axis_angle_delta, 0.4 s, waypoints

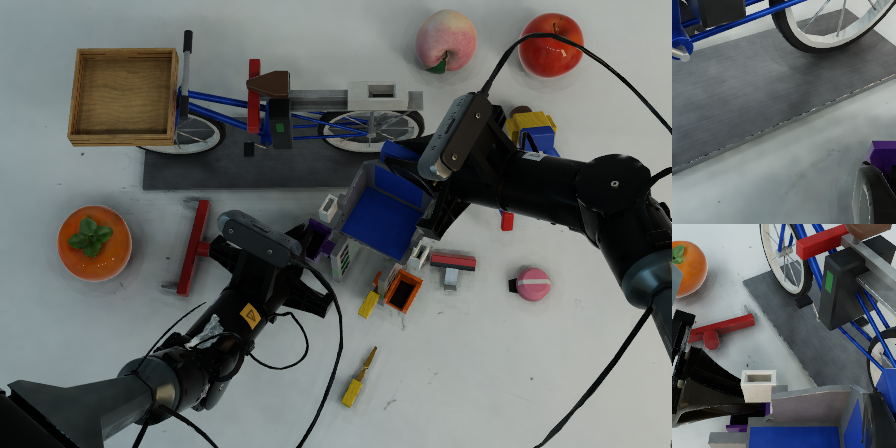R 442 -67 181, 40 75 -52, 88 -47 0, 14. L 400 38 50, 77 -42 -48, -47 -88 3, 5. Camera 96 -8 934, 34 1 -94, 2 -100 0

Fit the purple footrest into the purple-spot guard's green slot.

right position: 1.0 -0.6 -0.5; rotation: 0.00 0.14 -0.99 2.1; gripper: 0.0
left position: -0.1 0.4 -0.3; rotation: 0.33 0.70 0.63 0.8; gripper: 0.0
